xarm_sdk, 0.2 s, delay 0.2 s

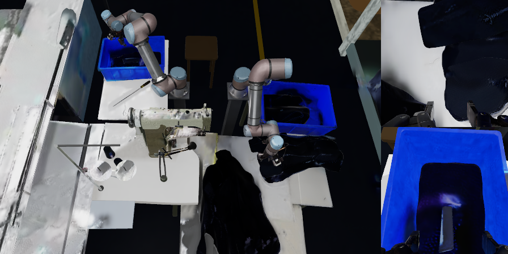R -452 -696 265, -3 29 -96, 100 8 0, 87. L 555 394 192, 1 0 -100, 2 100 0, 51. Camera 1272 -132 2087, -45 0 -89, -2 100 1
right.set_servo_cartesian([-452.1, -695.6, 264.5, -179.9, -16.9, 94.5])
right.set_gripper_position(848)
left.set_servo_cartesian([555.4, 394.3, 191.6, -179.8, 0.8, 178.9])
left.set_gripper_position(491)

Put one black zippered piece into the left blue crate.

right.set_servo_cartesian([-451.7, -695.1, 262.5, -180.0, -17.0, 94.6])
right.set_gripper_position(850)
left.set_servo_cartesian([560.1, 398.2, 124.2, -179.9, -0.2, 178.9])
left.set_gripper_position(487)
